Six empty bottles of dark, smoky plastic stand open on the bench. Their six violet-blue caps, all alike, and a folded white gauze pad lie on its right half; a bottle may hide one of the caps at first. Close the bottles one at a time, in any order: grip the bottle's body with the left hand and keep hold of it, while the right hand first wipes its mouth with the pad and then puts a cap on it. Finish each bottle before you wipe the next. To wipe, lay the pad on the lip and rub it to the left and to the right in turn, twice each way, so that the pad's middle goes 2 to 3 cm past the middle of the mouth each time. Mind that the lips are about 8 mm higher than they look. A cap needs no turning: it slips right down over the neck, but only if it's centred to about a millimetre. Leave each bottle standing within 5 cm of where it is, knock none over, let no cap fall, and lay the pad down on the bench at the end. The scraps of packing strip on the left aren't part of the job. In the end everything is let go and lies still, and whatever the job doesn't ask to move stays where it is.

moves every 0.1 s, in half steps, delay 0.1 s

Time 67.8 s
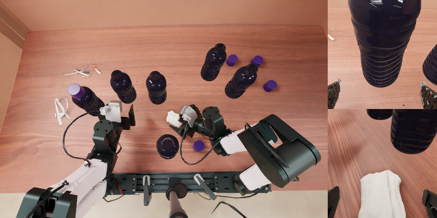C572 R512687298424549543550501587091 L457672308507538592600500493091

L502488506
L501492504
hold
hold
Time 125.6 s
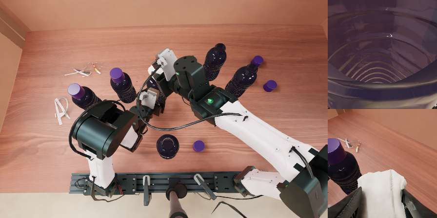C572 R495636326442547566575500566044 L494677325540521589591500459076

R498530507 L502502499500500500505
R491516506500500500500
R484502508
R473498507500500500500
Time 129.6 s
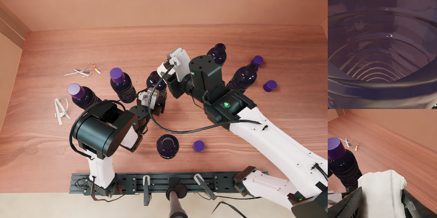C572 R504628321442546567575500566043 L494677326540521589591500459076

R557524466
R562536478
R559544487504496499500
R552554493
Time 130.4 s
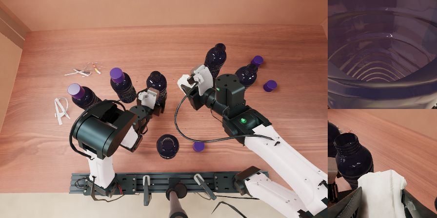C572 R522645317444547568577501563043 L494677326540521589591500459076

R543566499
R545570497499496498500
R544576495
R546578494495496497500
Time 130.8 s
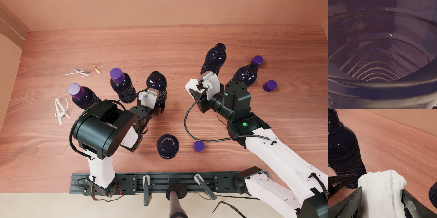C572 R529654318445545570579500562043 L494677326540521589591500459076

R547578492495496497505
R546576488495496497500
R546574486495496497500
R545574482495496497500
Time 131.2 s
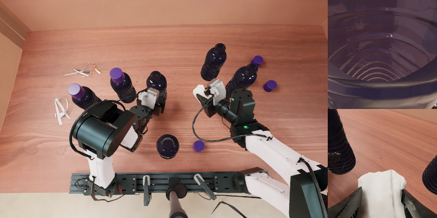C572 R539668317447546571580500560043 L494677326540521589591500459076

R547574482
R541566481496496499500
R527564483496494499500
R513558486498494499500
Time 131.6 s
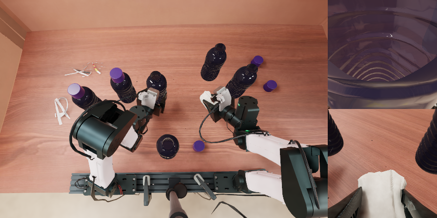C572 R546678315449547572581500558043 L494677326540521589591500459076

R509552487496494499500
R505546488496494499500
R505536495
R503534495
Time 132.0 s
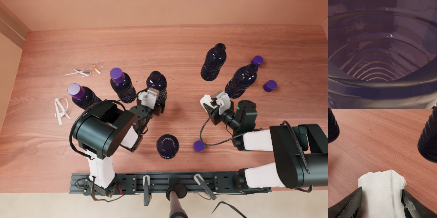C572 R547684314448547571581500559043 L494677326540521589591500459076

R502530493
R502522493
R503520495
R501520498
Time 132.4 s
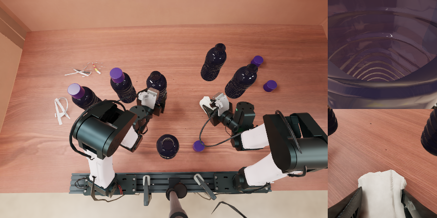C572 R547688314448548571581500559043 L494677326540521589591500459076

R501524496
R503524495
R503518495
R503512495
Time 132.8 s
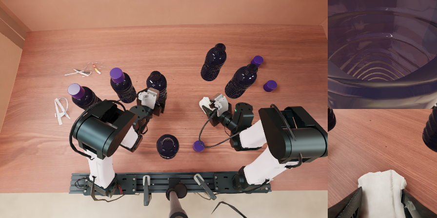C572 R547691314448548571581500559043 L494677326540521589591500459076

R501508498
R501506498
R501504498
hold
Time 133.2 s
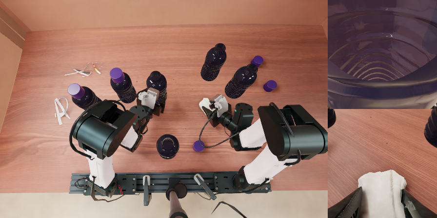C572 R547692314448548570580500560043 L494677326540521589591500459076

hold
hold
hold
hold
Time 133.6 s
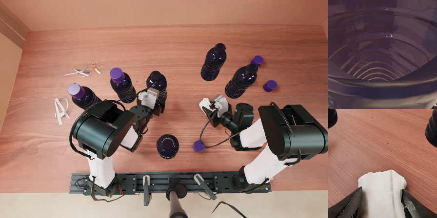C572 R547692313447548570579500561043 L494677326540521589591500459076

hold
R501502502498502501520
R501500502498502501520
R501500502500500500511
hold
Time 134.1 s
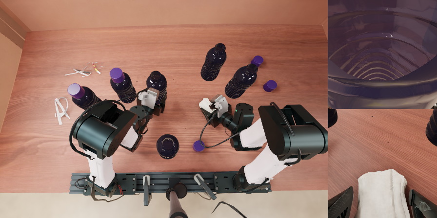C572 R547692313447549569579501561062 L494677326540521589591500459076

R501498504
R501498504
R501494504
R499490504
R499478504
R500464506
R501436510509502502500
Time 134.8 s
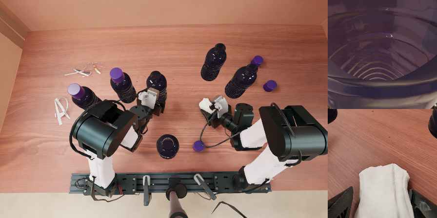C572 R548693312447551568580503561062 L494677326540521589591500459076

R503422510509502502500
R526418504511512501500
R546418501513520503500
R568440491511530501500
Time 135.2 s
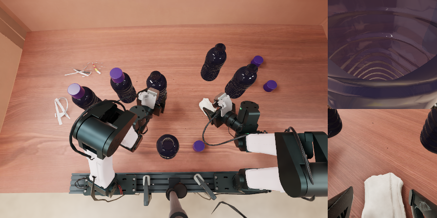C572 R550683312449550570581502558062 L494677326540521589591500459076

R577466478504534501500
R567490472501532502500
R571496477498534501500
R577502480494536500500
